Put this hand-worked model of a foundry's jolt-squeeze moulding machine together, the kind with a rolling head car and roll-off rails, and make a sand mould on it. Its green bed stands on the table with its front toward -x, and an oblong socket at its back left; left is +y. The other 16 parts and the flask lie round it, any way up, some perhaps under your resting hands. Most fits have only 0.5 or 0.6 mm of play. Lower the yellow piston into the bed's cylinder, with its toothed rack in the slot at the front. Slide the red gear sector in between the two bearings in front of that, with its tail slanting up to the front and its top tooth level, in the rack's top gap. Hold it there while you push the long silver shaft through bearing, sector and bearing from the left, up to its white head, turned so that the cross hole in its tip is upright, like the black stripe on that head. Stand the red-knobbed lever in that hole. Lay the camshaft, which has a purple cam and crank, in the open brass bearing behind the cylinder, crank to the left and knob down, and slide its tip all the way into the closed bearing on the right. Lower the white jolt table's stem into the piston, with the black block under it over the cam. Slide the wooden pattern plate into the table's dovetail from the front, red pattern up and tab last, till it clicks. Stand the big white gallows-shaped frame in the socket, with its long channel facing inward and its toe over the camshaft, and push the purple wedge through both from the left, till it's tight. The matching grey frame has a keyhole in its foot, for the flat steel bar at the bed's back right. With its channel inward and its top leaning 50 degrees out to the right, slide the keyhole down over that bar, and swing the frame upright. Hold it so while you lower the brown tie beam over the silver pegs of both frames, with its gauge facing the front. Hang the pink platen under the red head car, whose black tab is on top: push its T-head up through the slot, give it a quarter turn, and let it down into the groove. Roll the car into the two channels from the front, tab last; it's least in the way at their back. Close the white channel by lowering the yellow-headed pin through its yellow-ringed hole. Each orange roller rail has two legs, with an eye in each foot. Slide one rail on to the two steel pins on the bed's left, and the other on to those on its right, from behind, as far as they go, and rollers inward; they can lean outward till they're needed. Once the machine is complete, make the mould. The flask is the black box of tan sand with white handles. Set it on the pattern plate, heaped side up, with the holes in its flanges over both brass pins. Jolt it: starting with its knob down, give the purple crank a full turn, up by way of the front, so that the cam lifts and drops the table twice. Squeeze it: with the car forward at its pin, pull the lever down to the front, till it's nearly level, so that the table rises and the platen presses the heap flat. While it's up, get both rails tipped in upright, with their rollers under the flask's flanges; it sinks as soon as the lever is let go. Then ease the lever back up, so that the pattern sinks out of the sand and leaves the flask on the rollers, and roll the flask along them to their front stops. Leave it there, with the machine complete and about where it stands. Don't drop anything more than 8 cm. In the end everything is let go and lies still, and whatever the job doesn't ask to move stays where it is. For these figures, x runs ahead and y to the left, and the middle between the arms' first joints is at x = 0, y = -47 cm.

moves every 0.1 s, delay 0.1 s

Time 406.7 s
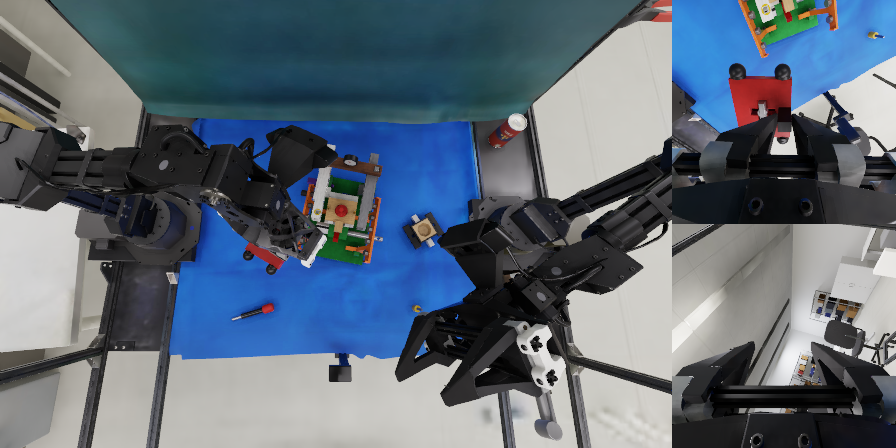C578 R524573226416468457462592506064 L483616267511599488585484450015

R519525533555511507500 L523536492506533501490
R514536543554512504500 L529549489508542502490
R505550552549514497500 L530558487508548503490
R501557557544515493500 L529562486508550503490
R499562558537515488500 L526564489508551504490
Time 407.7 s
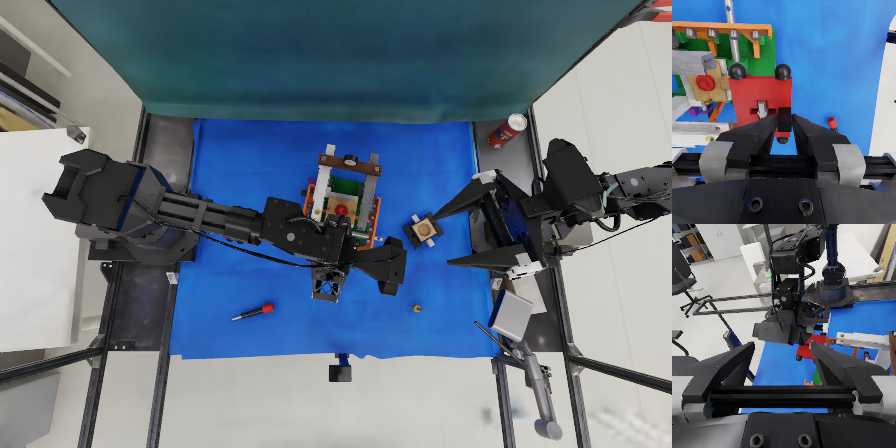C578 R541605268407531479485520597064 L502651262501600499482499402015

R518555545516510479500 L501509514
R518549538513509481500 L499507506
R514537527509506485500 L499506502
R509530520506505488500 L498507503
R503520512502503491500 L498506503
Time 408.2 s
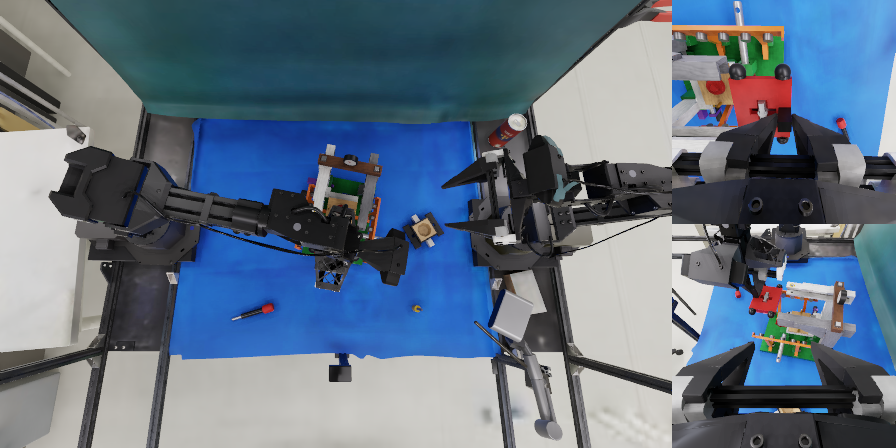C578 R551623285415553500499500600064 L503652266500600500481500402015

R498513506501502494500 L499506502
R495510503499502495500 L498506502
R494509501499501496500 L499504502
R494509500499501496500 L499502502
R493508501499501497500 L499501502
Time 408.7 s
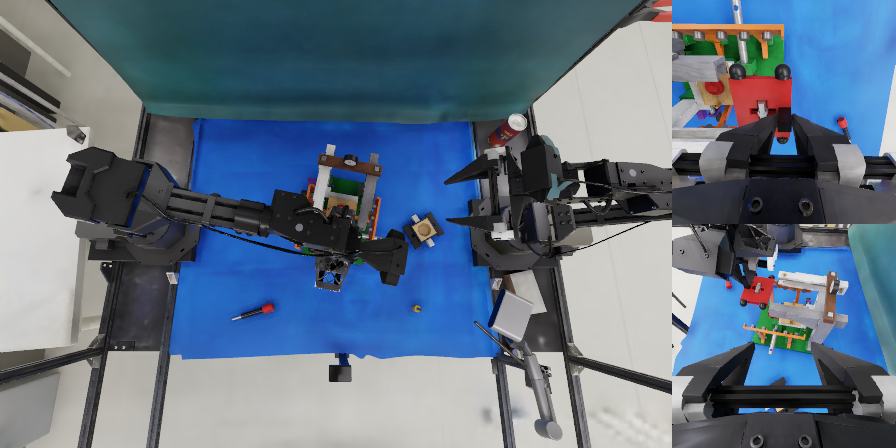C578 R553625287417556503501497600064 L502653266499600500481500402015

R494507500499500497500
R496504500
R498501501
hold
R499498501
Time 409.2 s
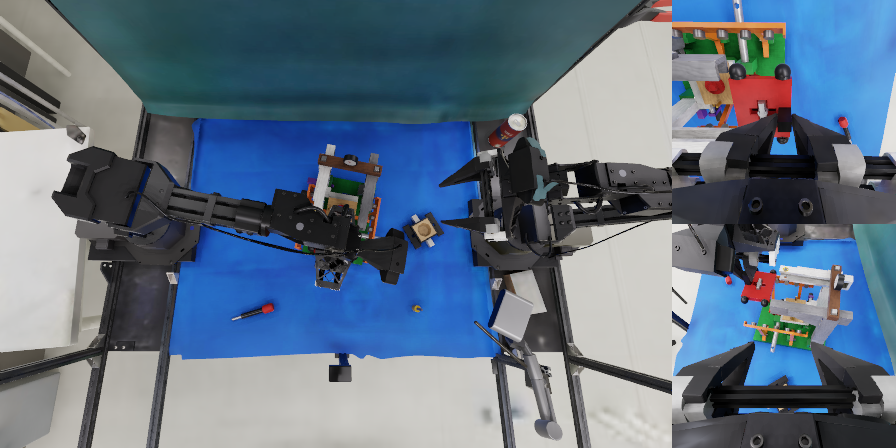C578 R552627287419559502501498600064 L502653266498600500481500402015

hold
hold
hold
hold
hold
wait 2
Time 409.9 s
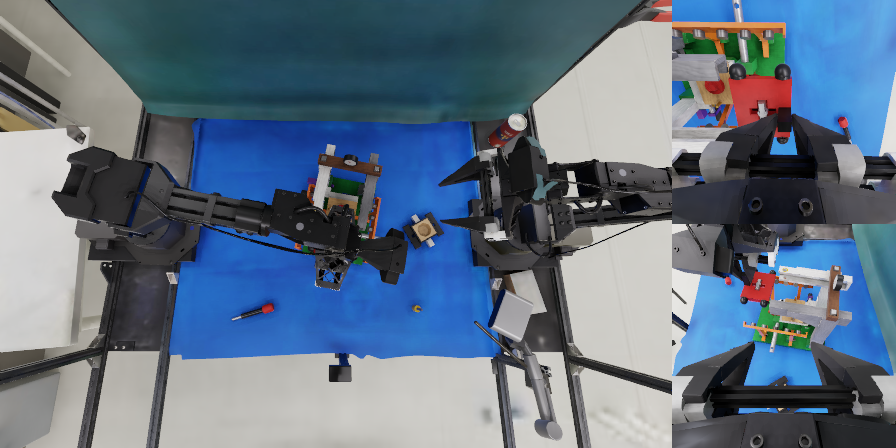C578 R551627287419559502501498600064 L502653266498600500481500402015

hold
L500500501
L501500502
L500500503
L501500504
L501500505
L501500506
L501500506
L501500505
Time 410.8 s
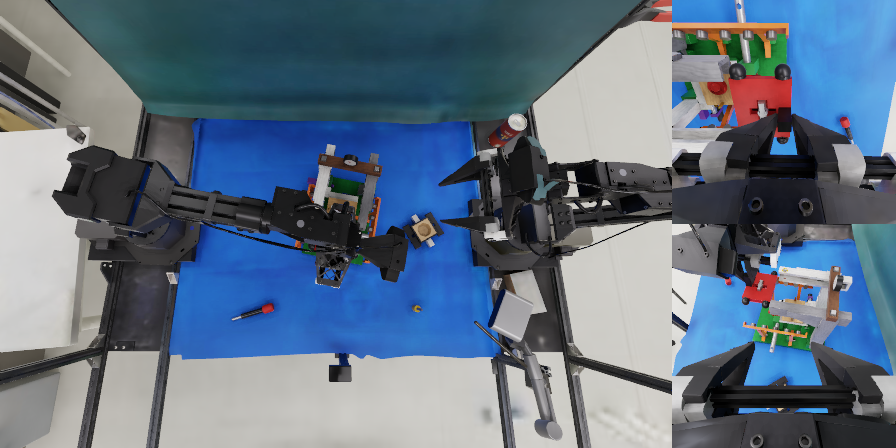C578 R551627287419559502501498600064 L502654267499600500481500402015

L501500504
L500500503
L500500502
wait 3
L501500502
L501501504
L501500504
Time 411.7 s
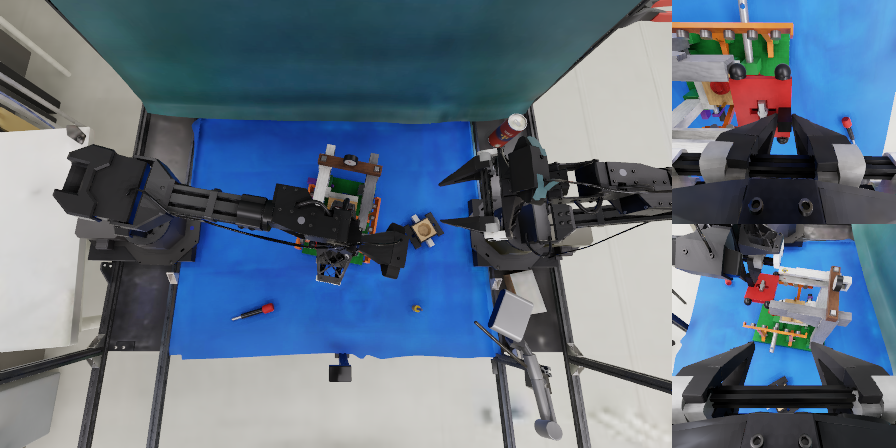C578 R551627287419559502501498600064 L503654269499600500481499402015

L500499504
L500500503
L500501503
L501499504
L501500505
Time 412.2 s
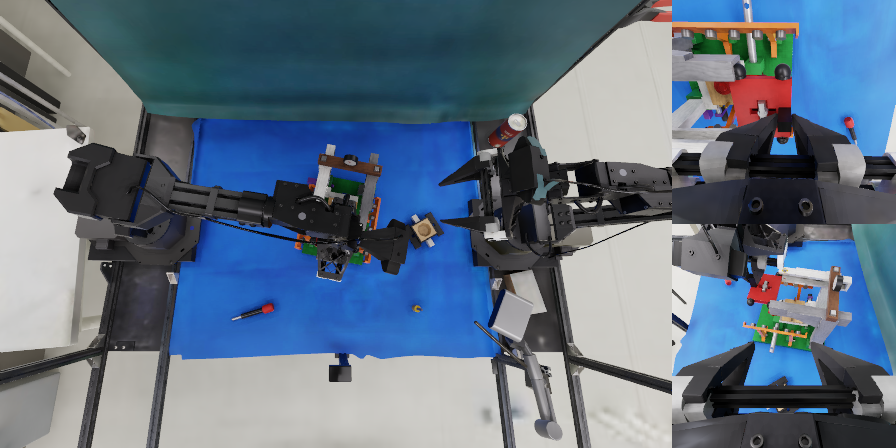C578 R551627287419559502501498600064 L503654271499600500481499402015

L501500507
L502499509
L503499512
L503499514
L503500509
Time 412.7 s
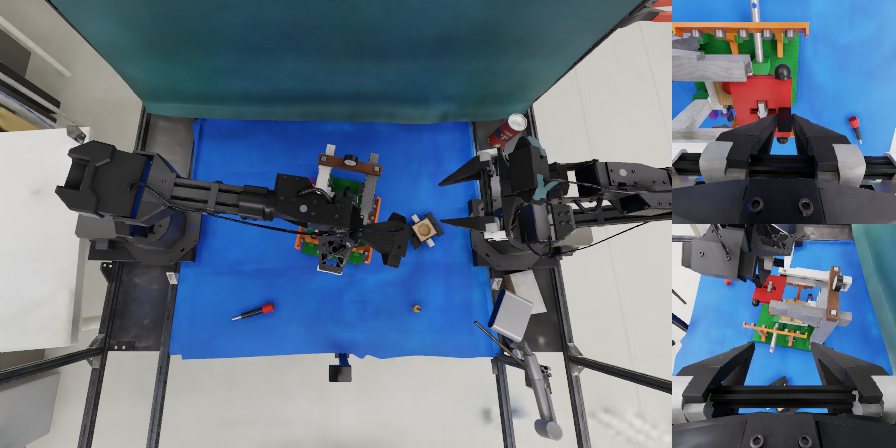C578 R551627287419559502501498600064 L503654274499600500481500402015

L503500508
L503500508
L503500511
L503500510
L504500510
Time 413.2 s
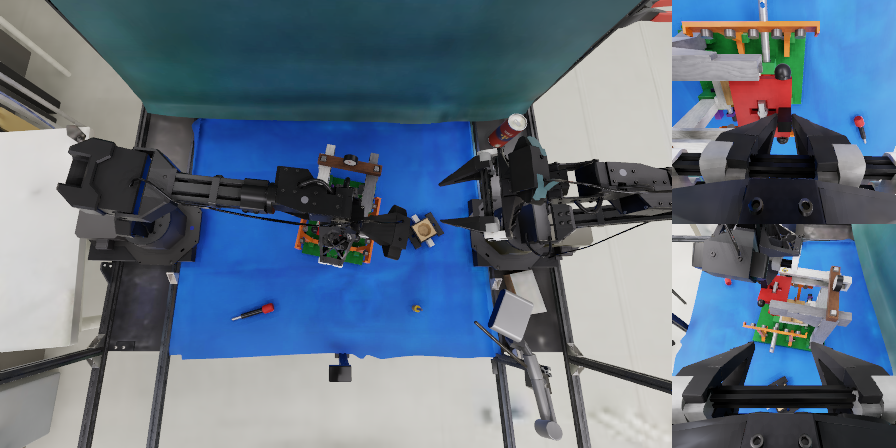C578 R551627287419559502501498600064 L504654277499600499480499402015

L504500510
L504500509
L503500506
L503500503
L502500502
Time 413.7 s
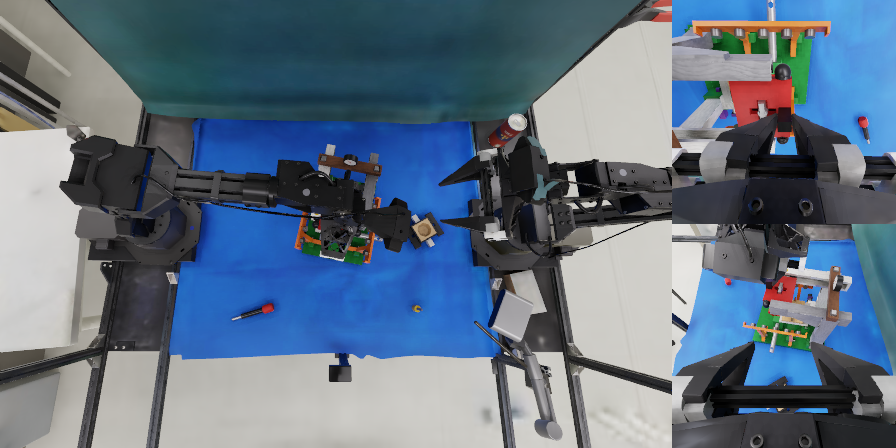C578 R551627287419559502501498600064 L504654280499600499481499402015

L502500503
L502500502
L502501502
L502500501
hold
L501500498
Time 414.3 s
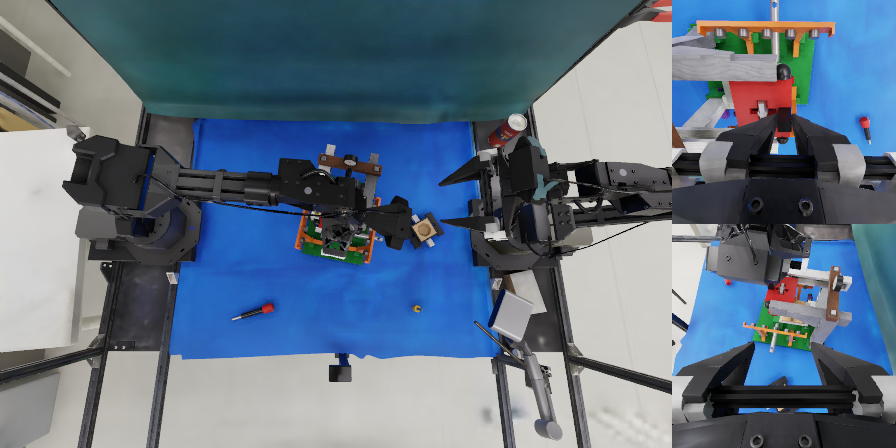C578 R551627287419559502501498600064 L505654281498600500481500402015

L500500498
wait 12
L501500501
L501500502
L501499504
L500499505
L501499506
L501499508
L502500512
